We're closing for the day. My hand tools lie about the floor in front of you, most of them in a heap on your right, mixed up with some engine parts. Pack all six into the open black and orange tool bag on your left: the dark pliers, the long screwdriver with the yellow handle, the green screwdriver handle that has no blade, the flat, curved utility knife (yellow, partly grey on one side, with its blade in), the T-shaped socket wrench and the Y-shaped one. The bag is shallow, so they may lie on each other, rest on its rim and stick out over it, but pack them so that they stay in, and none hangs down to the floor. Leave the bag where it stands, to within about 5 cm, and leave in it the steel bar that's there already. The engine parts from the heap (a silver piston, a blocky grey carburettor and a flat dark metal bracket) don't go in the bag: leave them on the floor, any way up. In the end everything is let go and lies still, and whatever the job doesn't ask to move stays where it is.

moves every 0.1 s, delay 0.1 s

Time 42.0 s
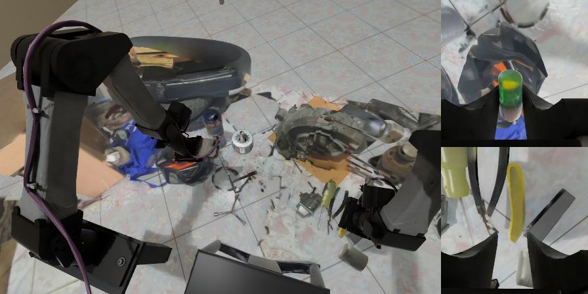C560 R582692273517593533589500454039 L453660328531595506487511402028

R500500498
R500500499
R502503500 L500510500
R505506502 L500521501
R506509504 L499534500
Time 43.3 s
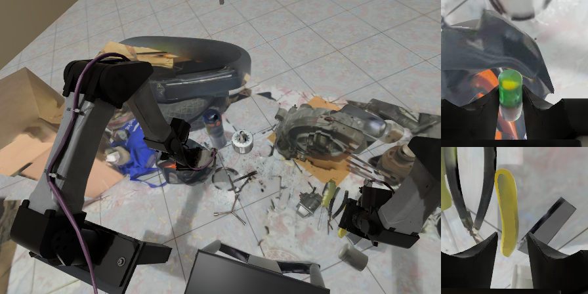C560 R585700274517594531589499454039 L446680328530595506488510401028

R500507509 L489512508501503498490
R500506509 L495508506501503498490
R501506509 L501505505501503498490
R500504508 L503504502500502499515
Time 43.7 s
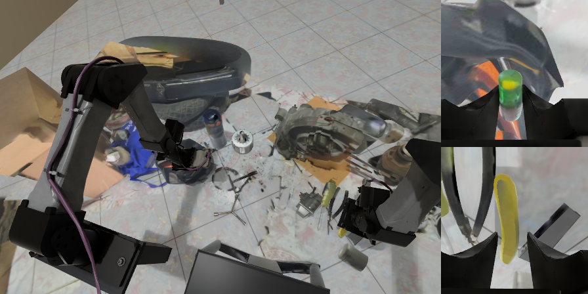C560 R586702274517594531589498454039 L442682330530595507487511401028

R500502507 L503504502500501499515
R499501507 L503504502500500499513
R499501507 L503504501
R500501507 L503504501
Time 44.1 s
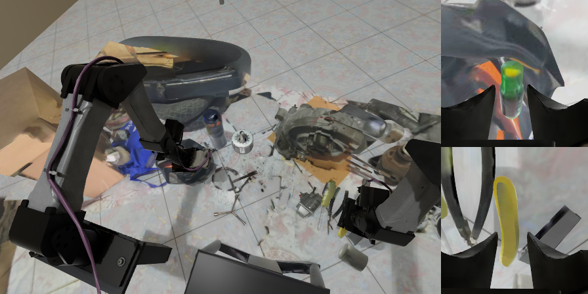C560 R586703275518594531589498454039 L442682330530595507486511402042

R499501507 L503504501
R499501506502499501462 L503504501
R499501506502499501462 L503504501
R500501506501499501475 L503504501
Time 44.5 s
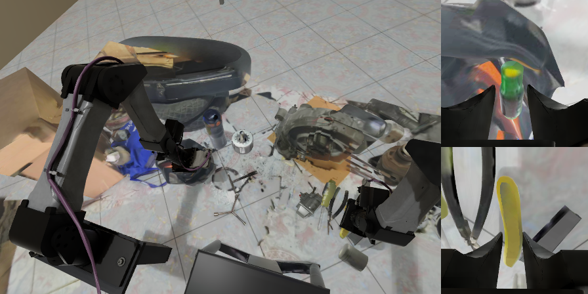C560 R586703275517594531589499454026 L442682330530595507486511402042

R500501506501500501475 L502502501
R500501507502500501475 L502501501
R500501507 L502501501
R499501506 L502501501
R499501507 L498489499
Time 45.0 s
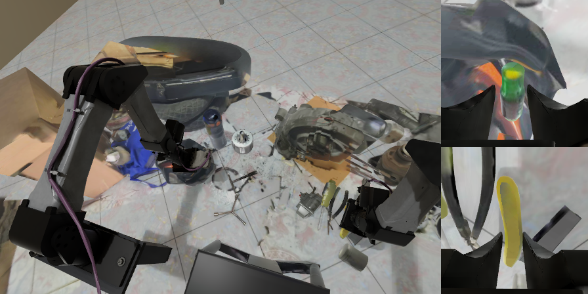C560 R586703275517594531589499454027 L442683331530595507486511402042

R500501506 L494476498
R500489506 L490461497
R499478506 L491447504
R499462509 L498438508500498497500
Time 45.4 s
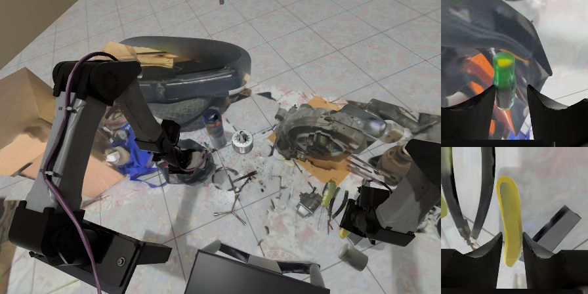C560 R586702273517594529589498454027 L439678327529595505487509401042

R501449520505500501490 L504435504497495497500
R494446533508499502490 L513449501493491496500
R485450536509499505490 L519464499491486496500
R482462528507500506490 L518479497491486496500
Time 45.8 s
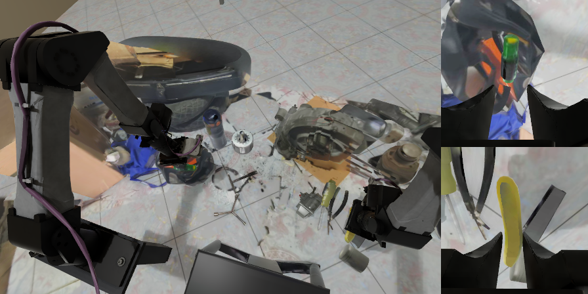C560 R585690272517595528589498454027 L439661327530595500493503400042

R469472524507499510490 L521483499492486496500
R460476524507499513490 L522482503492486496500
R452476526508499515490 L524481505492486496500
R463478527508500512490 L520483508495489496500
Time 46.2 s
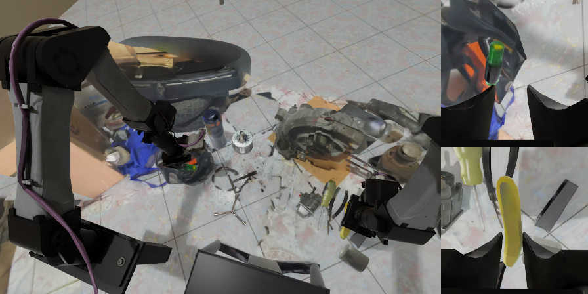C560 R577684273510595529589504455027 L442659323531595492506490401042

R462478528508500513490 L520483506495489496500
R458476528508501514490 L521483503493488497500
R450474528508500516490 L523483501491487497500
R459477527507500514490 L520484504494489497500
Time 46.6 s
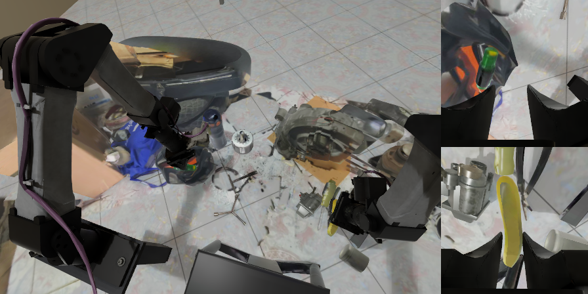C560 R567681275501595532588514456027 L446657322533593487516481403042

R459476526507500514490 L519485503494489496500
R456475525507500514490 L520486499492488497500
R448473526507499516490 L523485499491487496500
R456475525507500514490 L520487499493489497500
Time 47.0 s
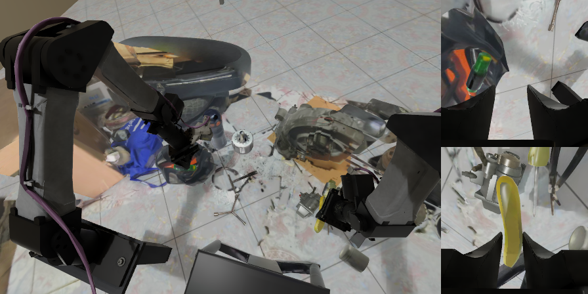C560 R556678278491594534587524457027 L450655322536592483526473407042

R456473526507501515490 L519488497491489497500
R453472525508501516490 L519488496490488497500
R445470525508499517490 L522489496489488497500
R452472522507499515490 L519491495491490497500
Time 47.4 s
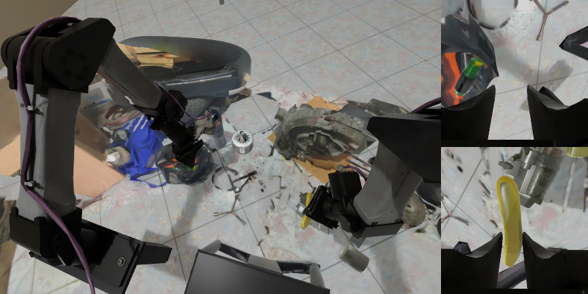C560 R545674280482591537584534458027 L455653321540590480535465413042

R452471522506500515490 L519493492490489497508
R450470523506500516490 L518493490488488498508
R444468524507499518490 L520492489486487498505
R452470523506499516490 L517493491489490498500
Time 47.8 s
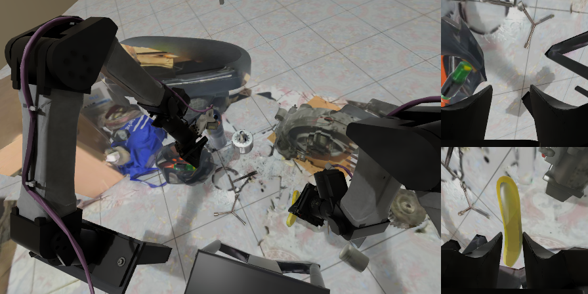C560 R534671282473588539580543459027 L459651320543587477544457421050

R451469522506499516490 L518493491489489497500
R448468525507499517490 L519493489487488497500
R441465528508499519490 L521492488486487497500
R450468526507499516490 L518493490488490498500
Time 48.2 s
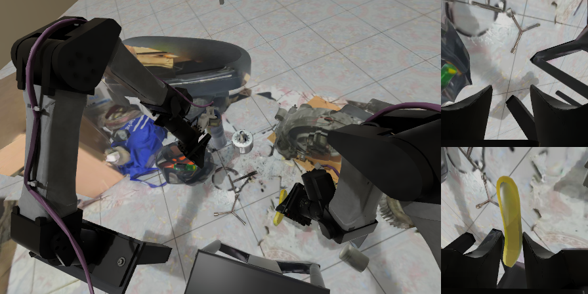C560 R523668282464584540576552460027 L463649318548584474551449431050

R450468525506499517490 L519492490488489498500
R447466524506498518490 L520492490487488498500
R440464526507498519490 L522491489486487498500
R441465522506497519490 L525489487483484497500
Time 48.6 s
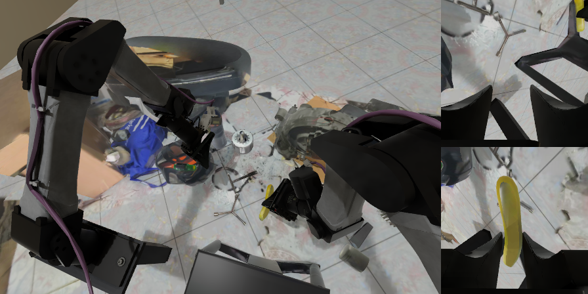C560 R512664286455578543569561462027 L467648316552580471557442442050

R444467519505497518490 L528488487481482497500
R459473515503498514490 L531487485478480496500
R471479511502498511490 L533488486478479496500
R480482508502498508490 L535489485478479496500
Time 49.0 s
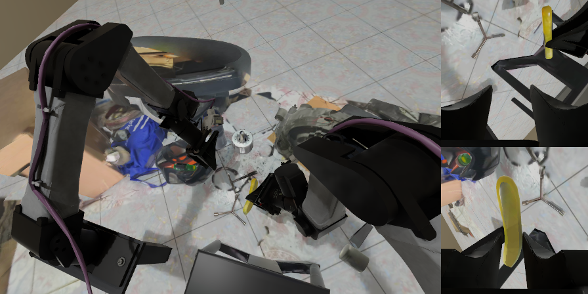C560 R501660290447571545562570464027 L474645313559574468564433463050

R482483508503498507490 L533491482478481497500
R482484508503497506490 L526494478479484499500
R482485507503497506490 L519500476482489500500
R483485507503497506490 L514503479486493501500
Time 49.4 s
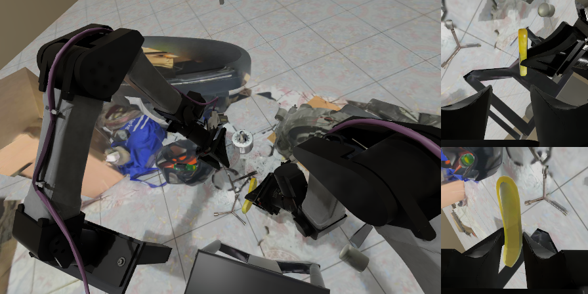C560 R501659290446570546561570464027 L484644312568567469565426483050

R483485507502497506490 L511504482489496501500
R483485507502497506490 L509504484492497501500
R483485507503497506490 L508504486494498500500
R483485507503497506490 L507504486494498500500
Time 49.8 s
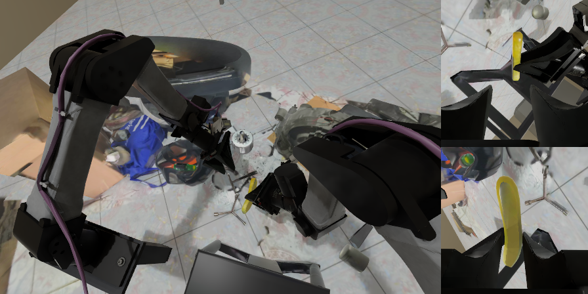C560 R501659290446570546561570464027 L488646309569565469566426490050

R483485507503497506490 L506505485494499501500
R483485507502497506490 L505505484494499501500
R483485507502497506490 L503503486495500501500
R483485507503497506490 L501502487495500501500
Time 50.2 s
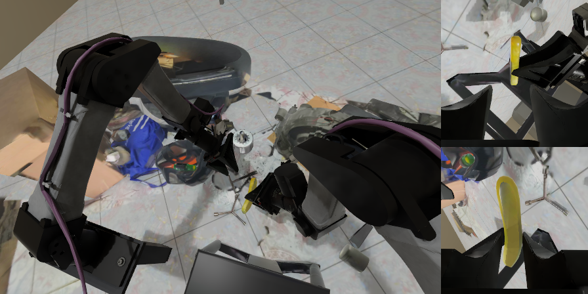C560 R501659290446570546561571464027 L490647308569565469566425492050

R483485507503497506490 L500501489495500501500
R483486507502497505490 L499501489495500501500
R483486507502497505490 L500500490496500500500
R483485507503497505490 L500500490496500500500
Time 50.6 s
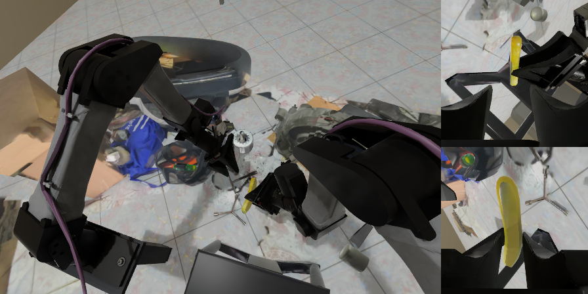C560 R501659290446570546561571464027 L490648308569565469566426493050

R483485507503497506490 L500500490496500500500
R483485507503497506490 L500500490496500500500
R483485507503497506490 L500500490496500500500
R483485507503497505490 L500500490497501500500
R483485507503497505490 L499500490497501500500
R483485507503497505490 L499500490497501500500
R483485507503497505490 L500500490497501500500
R500500500500500500490 L500500500500500500500
R500500500
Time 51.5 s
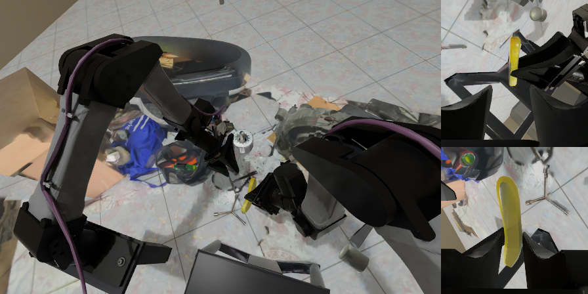C560 R500659290445570546561571464027 L490647308569565468566426493050

hold
hold
L507506494500501498500
L513512490500501497500
L520519482498501496500
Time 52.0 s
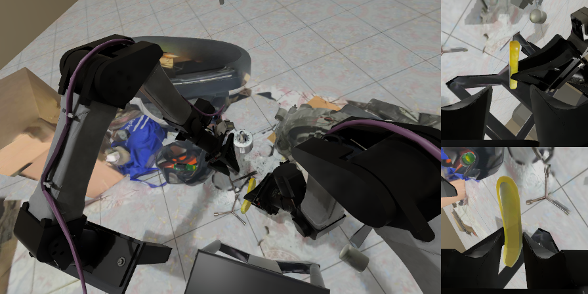C560 R500659290445570546561571464027 L492649309571564470565425491050

L523520476495500496500
L517513479494500497500
L514509482493499499500
L515508487495499499500
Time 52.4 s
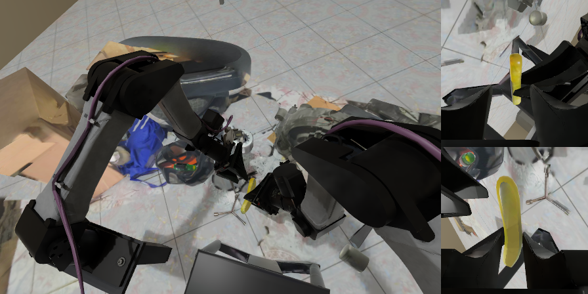C560 R500659290445570546561571464027 L498655304573562470561422489050

L512506490495499499500
L512506490495499499500
L512505494497499499500
L513505495
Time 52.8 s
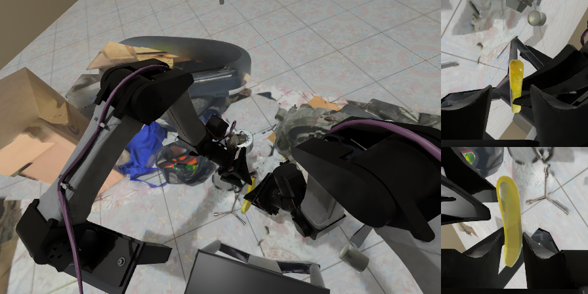C560 R500659290445570546561571464027 L501659301574560469561421491050

L511503495
L510503496
L510504496
L510505496
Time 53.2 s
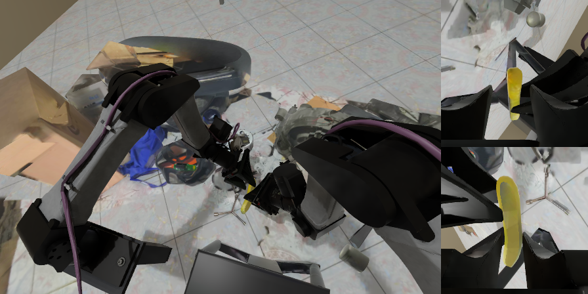C560 R500659290445570546561571464027 L504660300574560469560421491050

L509505495
L507504497
L505503499
L504502500
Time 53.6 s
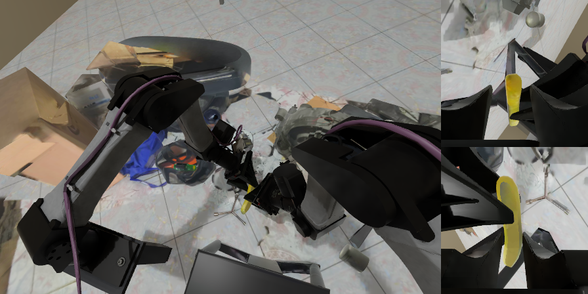C560 R500659290445570545561571464027 L506661299574559468560420492050

L503501500500500501460
L503501500500500501460
L503501500500500501468
L502502500500500501483
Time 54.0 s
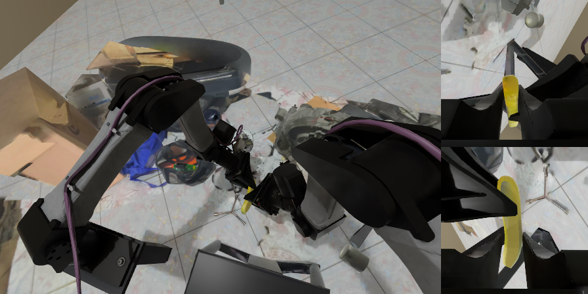C560 R500659290445570545561571464027 L506661299574559468560420493018

L502502500500500501483
L502502500500500501483
L502502500
L502502500
hold
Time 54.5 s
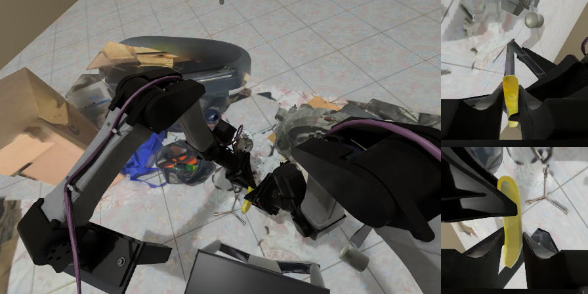C560 R500659290446571546561570464027 L506661299574559468560420493018

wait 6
R499499501
hold
R498499500
R498499500
R499499501501499501528
R499499501501499501528
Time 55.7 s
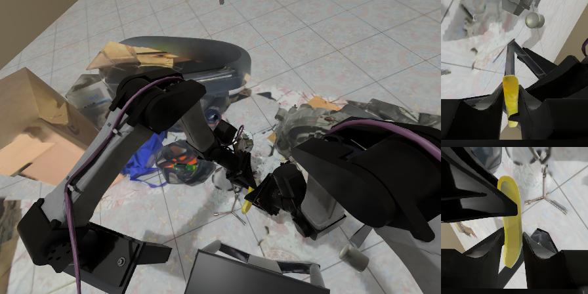C560 R501660290446571546561570463028 L507662299574559468561421493018

R499499500500499501524
L500496499
L500495499
L501495499
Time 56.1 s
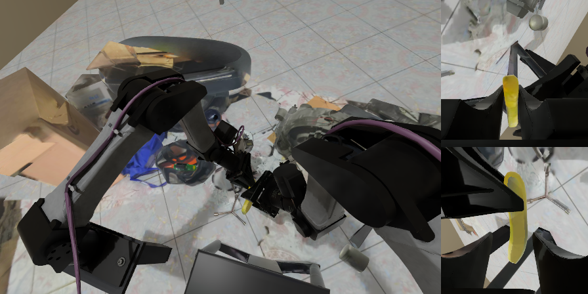C560 R500659290445570545561571464054 L506663299573561469562422492018

L500495499
L500495499
L500495499
R506493495 L501495499
R513485490 L500495499
R523479485501501498500 L491488503
R531477486502501496500 L482481507
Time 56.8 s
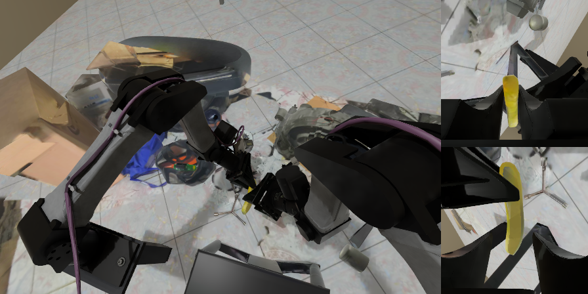C560 R502657286445571544561570463054 L506663299572561469563422492018

R537490489503500492500 L476476512503505497490
R540503492503500488500 L476471521509508496490
R541513492503500486500 L483468527515511493490
R543516493503500484500 L488471528518514492490
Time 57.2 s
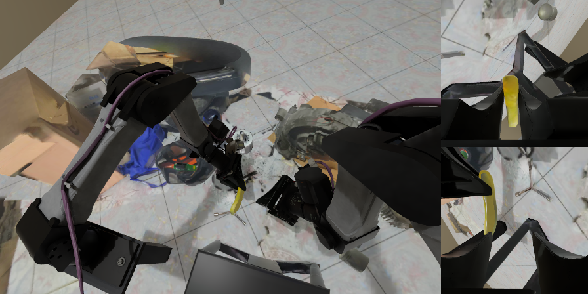C560 R513654283450574545564566462054 L497661299568564464567426493018

R546519492503500482500 L489477526519514493490
R548522492503501481500 L490482527520514494490
R537519491502500484500 L496484525517511494490
R538523488501500484470 L497483528517511495490
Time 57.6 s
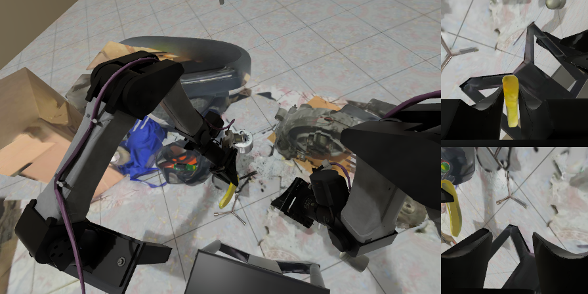C560 R524657282461578548572559463054 L491659302564567462563426477018

R543527485499501483470 L496482529517511495490
R550532481498502481483 L494481530518511496490
R543528481498502484500 L496482529517509495490
R543528480498501483500 L495482529517510496490
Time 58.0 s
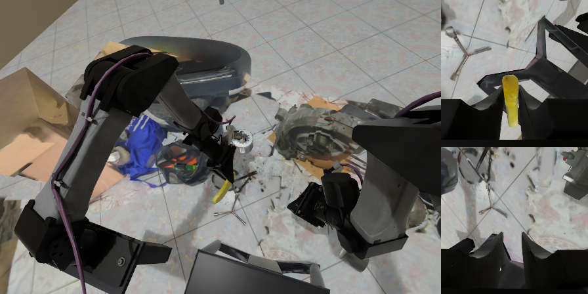C560 R535661282472581551578551463024 L488658305560571462560429463018

R545528480497501483500 L494483529516510496490
R551530478497501481500 L492483530517511497490
R542525480497501484500 L495483529516509496490
R541525479497500483500 L494482529516510496490
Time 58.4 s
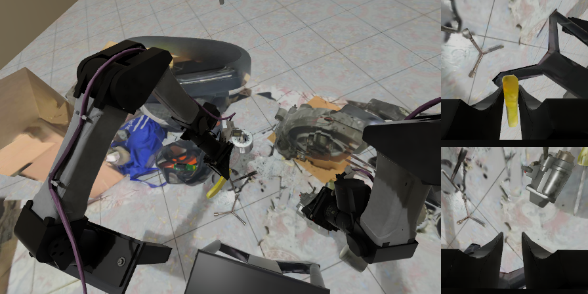C560 R546667280483583553583541461024 L484658308556574464556434451018

R542526480497500482500 L493481529516511497490
R548530479497501481500 L490481531518512497490
R538524482497501484500 L495482530516509496490
R532529490497500486500 L493482531517511497490
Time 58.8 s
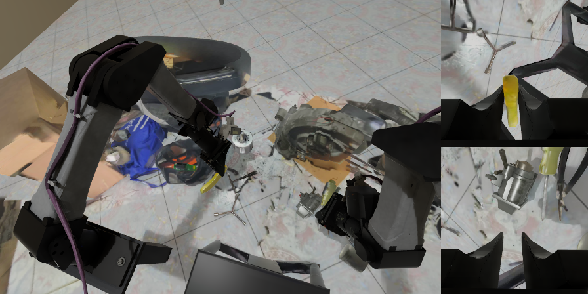C560 R557673277495585553587530460024 L480657312552578465550439439018

R529535498497500488500 L489482530517512498490
R527536498497500489500 L489482530517512498490
R521536498497500492500 L487481534520514498490
R514538498496500494500 L484480535522516499490
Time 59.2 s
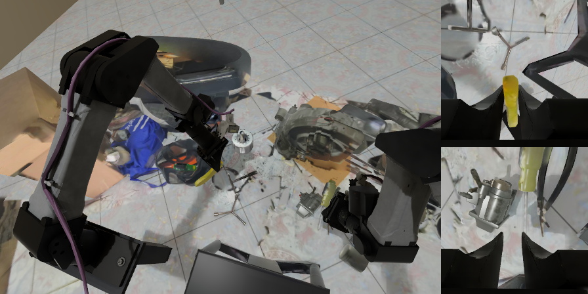C560 R564680281503584554589523460024 L476656316548582469543447427018

R510530494495500495500 L480480536523518499490
R508519489496500496500 L476480535523519500490
R507511487496501496500 L472482530522520501490
R507511485496501496500 L471483528522521502490
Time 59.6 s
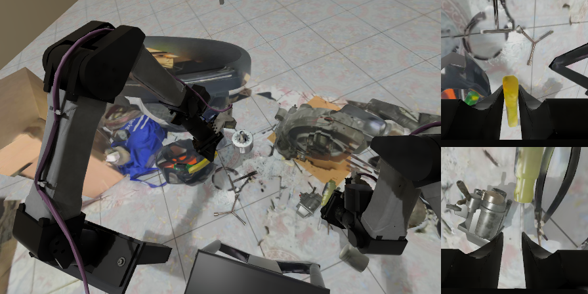C560 R566686284504584554589521461024 L471654325544587478530463412018

R507511485496501497500 L472484528522521502490
R506511484496501497500 L473483529522521502490
R506511484496501497500 L475485530522520502490
R506511484496501497500 L478487528521518502490
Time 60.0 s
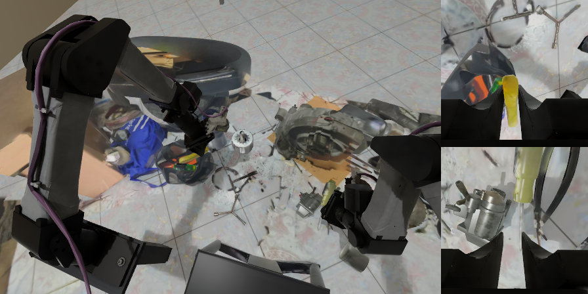C560 R566686284504584554589521461024 L463653331537591485512479403018

R506511484496501497500 L481488524518515502490
R506511484496501497500 L486493517512511501490
R506509487497501497500 L491495514509507500490
R505504494 L494497512507504500490
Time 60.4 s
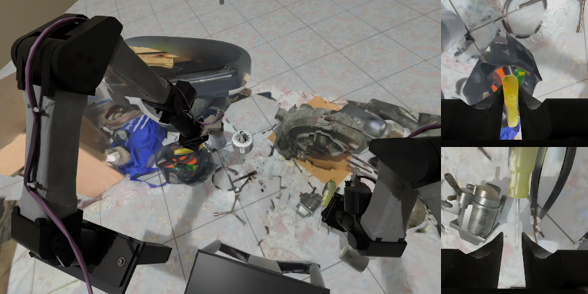C560 R566688281505585552590519460024 L458653335534594492498492400018

R503501499 L495500507505503500490
L494502504504502500490
L493505503503501500490
L492508499
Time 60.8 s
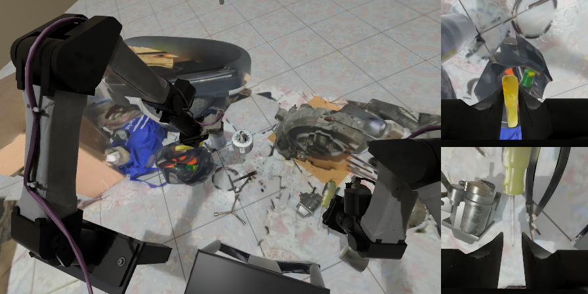C560 R567689280507586551590517459024 L458653339535594497495498400018

L491509497
L492507496
L493503497
L493501499
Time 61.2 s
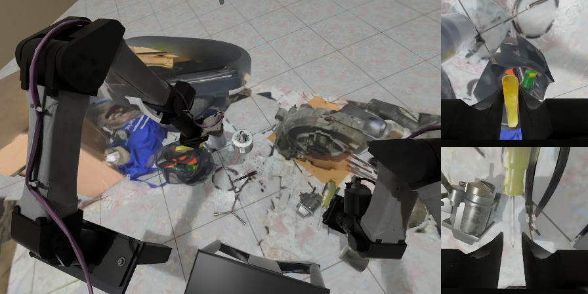C560 R567689280507586551590517459024 L458655338535594496495498400018

L493501499
L493501499
L494501499
L493501499
L494501498
L495501497
